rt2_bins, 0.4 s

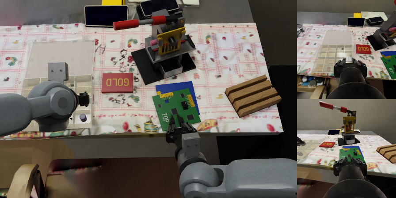R 500 -100 16, 85 5 -53, 5 -100 -2, 16. L 553 196 75, 50 -1 -87, 0 -100 1, 34. Camera 111 13 876, 47 -3 -88, -7 -100 0

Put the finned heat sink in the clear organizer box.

0 128 128 128 128 128 128 215 128 128 116 128 128 128 255
